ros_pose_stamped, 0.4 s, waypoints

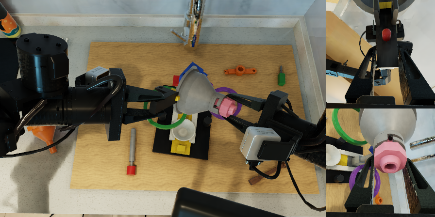R 395 -13 264, 35 87 -36, 70 1 72, 31. L 341 112 311, 38 -87 -32, 63 -1 78, 23. Camera 194 62 706, 34 10 -93, 27 -96 0
right_pose: {position: {x: 0.3951, y: -0.0131, z: 0.2638}, orientation: {x: -0.425, y: -0.706, z: -0.559, w: 0.088}}
right_gripper: {position: 0.0315}
left_pose: {position: {x: 0.3409, y: 0.1120, z: 0.3114}, orientation: {x: 0.707, y: 0.398, z: -0.059, w: 0.581}}
left_gripper: {position: 0.0235}

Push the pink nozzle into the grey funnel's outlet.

right_pose: {position: {x: 0.3965, y: -0.0132, z: 0.2635}, orientation: {x: -0.425, y: -0.708, z: -0.557, w: 0.086}}
right_gripper: {position: 0.0485}
left_pose: {position: {x: 0.3450, y: 0.1128, z: 0.3075}, orientation: {x: 0.710, y: 0.398, z: -0.051, w: 0.578}}
left_gripper: {position: 0.0081}
